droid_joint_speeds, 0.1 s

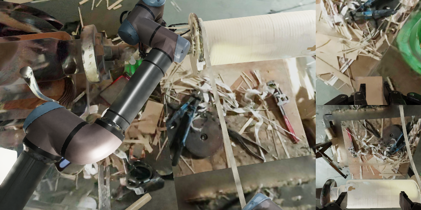R joints 44 -128 110 -94 -70 -41, 372 -463 442, 50 -1 -87, 2 100 0, 88. L joints 51 -13 12 -90 -86 -73, 810 -48 20, 7 5 -100, -57 82 0, 33. Camera 123 -5 1153, 34 -4 -94, -11 -99 0

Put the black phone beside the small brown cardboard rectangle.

[0.00, 0.00, 0.00, 0.00, 0.00, 0.00, 0.00, 0.00, 0.01, -0.03, 0.01, 0.00, 0.00, 0.62]
